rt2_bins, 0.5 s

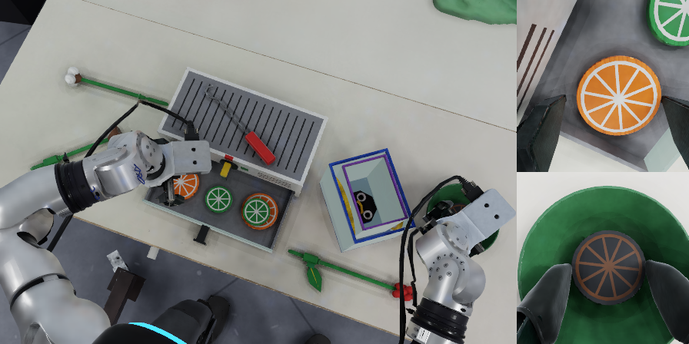R 397 -268 40, 58 -29 -76, -45 -89 0, 55. L 261 184 28, 13 -21 -97, -83 -55 0, 71. Camera 135 -28 827, 24 11 -96, 44 -90 0

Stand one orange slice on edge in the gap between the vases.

0 128 128 128 128 129 127 37 129 129 128 128 128 128 93
